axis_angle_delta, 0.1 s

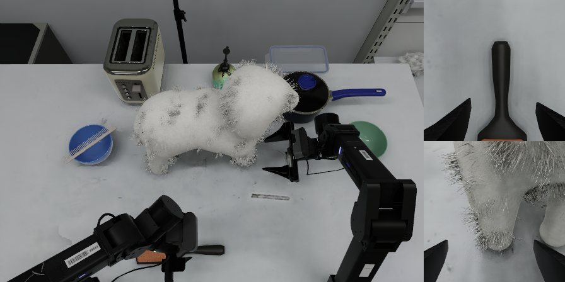R 381 -145 79, 3 93 -35, 100 -3 0, 85. L 131 67 91, 1 -46 -89, -100 -1 0, 55. Camera 19 -19 895, 45 3 -89, 1 -100 -3

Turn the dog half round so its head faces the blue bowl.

right position: 0.6 1.8 -0.4; rotation: 0.91 0.36 -0.22 2.0; gripper: 8.6
left position: -0.1 0.0 -0.1; rotation: 0.28 0.91 -0.31 0.4; gripper: 5.6
